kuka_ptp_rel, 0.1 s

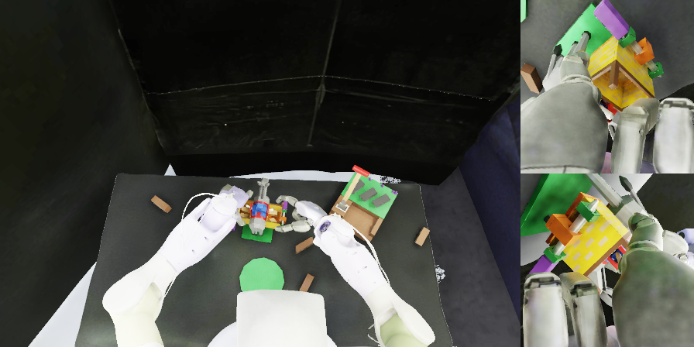R joints 41 -33 42 74 -95 10 -3, 541 -55 99, 2 80 -60, -99 9 9, 88, tips -54 -53 198, -53 -155 195, -18 -81 94, 4 -77 91, 19 -89 78. L joints 67 -28 19 74 -118 34 -13, 567 82 108, 1 0 -100, 98 -19 1, 87, tips -58 53 197, -57 156 195, -19 77 97, 5 76 97, 19 85 80. Camera 75 38 1285, 47 -2 -88, -2 -100 1

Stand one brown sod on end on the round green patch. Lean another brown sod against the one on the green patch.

R: PTP_REL {A1 -0.03, A2 -0.72, A3 0.32, A4 0.62, A5 0.37, A6 0.40, A7 -0.03}
R: GRIP(90.4)
L: PTP_REL {A1 0.41, A2 -0.19, A3 0.29, A4 0.46, A5 0.34, A6 0.73, A7 -0.11}
L: GRIP(89.5)
